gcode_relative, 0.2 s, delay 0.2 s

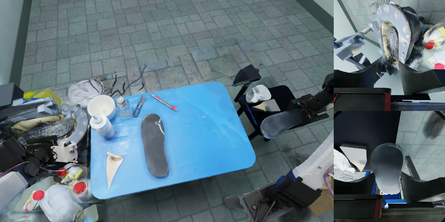R 236 -640 123, -3 1 -100, -100 5 3, 73. L 481 419 196, 69 -15 -71, -69 18 -70, 60. Camera 115 47 860, 44 -17 -88, -36 -93 0

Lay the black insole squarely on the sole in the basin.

T1 G91 G1 X3.6 Y14.1 Z17.4 A1.1 B-1.2 C3.4 S32.9
T2 G91 G1 X-10.0 Y-15.4 Z10.6 A0.1 B-0.2 C-1.9 S60.1
